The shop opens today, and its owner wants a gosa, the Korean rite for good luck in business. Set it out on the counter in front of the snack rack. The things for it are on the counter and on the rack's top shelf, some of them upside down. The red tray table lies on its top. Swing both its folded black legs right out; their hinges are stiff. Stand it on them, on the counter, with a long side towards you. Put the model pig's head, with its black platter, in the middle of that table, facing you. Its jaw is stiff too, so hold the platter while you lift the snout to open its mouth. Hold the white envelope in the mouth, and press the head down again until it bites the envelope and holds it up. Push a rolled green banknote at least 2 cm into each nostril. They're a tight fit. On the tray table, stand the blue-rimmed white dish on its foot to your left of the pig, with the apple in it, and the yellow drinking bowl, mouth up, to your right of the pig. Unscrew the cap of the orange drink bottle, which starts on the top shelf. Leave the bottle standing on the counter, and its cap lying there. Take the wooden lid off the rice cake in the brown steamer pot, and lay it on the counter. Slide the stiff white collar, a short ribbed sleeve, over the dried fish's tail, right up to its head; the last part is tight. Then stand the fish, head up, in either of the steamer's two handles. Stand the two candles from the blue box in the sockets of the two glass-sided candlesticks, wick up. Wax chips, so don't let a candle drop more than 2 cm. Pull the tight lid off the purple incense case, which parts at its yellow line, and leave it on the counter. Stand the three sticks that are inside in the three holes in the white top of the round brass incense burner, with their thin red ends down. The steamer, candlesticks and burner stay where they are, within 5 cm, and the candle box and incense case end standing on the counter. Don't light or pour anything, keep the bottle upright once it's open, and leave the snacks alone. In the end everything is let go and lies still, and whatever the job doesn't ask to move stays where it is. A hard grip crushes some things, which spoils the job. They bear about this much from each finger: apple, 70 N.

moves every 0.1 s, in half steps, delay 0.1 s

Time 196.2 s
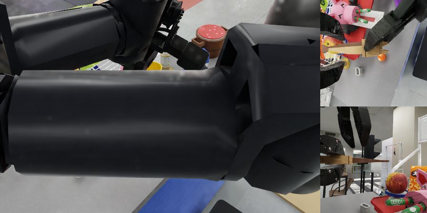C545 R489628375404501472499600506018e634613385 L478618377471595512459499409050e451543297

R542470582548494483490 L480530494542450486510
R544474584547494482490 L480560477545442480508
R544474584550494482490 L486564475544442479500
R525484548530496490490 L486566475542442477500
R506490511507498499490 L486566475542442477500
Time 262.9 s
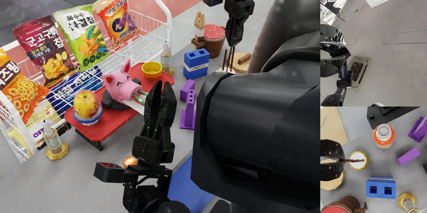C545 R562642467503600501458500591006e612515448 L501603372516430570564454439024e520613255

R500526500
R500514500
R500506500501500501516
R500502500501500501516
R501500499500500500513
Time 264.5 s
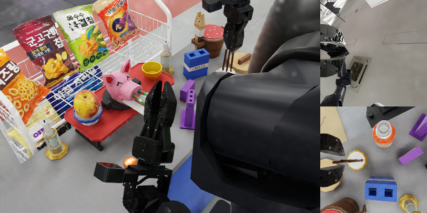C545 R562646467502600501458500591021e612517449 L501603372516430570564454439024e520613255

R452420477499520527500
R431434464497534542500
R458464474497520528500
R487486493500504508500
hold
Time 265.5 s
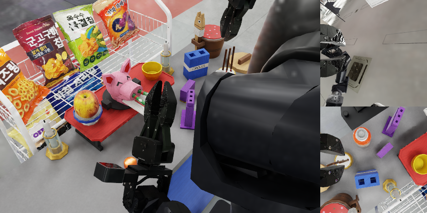C545 R553632461482598501474494596021e626516444 L501603372516430570564454439024e520613255

hold
hold
hold
hold
hold
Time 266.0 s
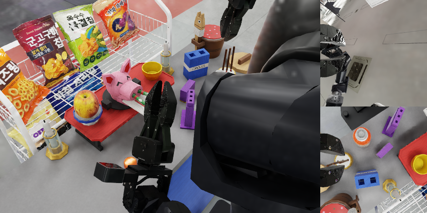C545 R553631461482598501474494596021e626516444 L501603372516430570564454439024e520613255

hold
hold
hold
hold
hold
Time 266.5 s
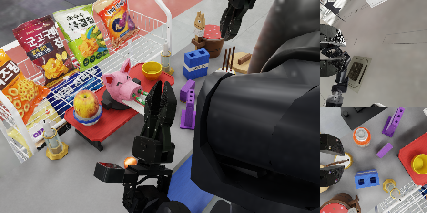C545 R553631461482598501474494596021e626516444 L501603372516430570564454439024e520613255

done
